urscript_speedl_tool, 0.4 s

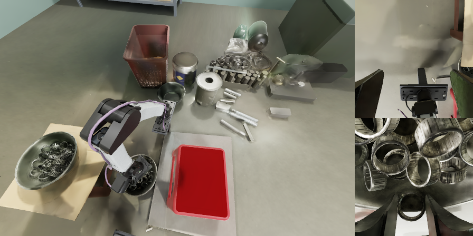R -167 751 102, 7 100 7, -70 0 71, 34. L -492 300 -240, -45 89 12, 24 -1 97, 87. Camera 811, 0 88 47, 100 0 0

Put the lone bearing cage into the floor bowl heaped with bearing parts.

speedl(in_tool([-0.003, 0.004, 0.009, 0.00, -0.03, 0.00]), a=5) # right
rq_move(184) # right
speedl(in_tool([0.000, 0.000, 0.000, 0.00, 0.00, 0.00]), a=5) # left
rq_move(0) # left
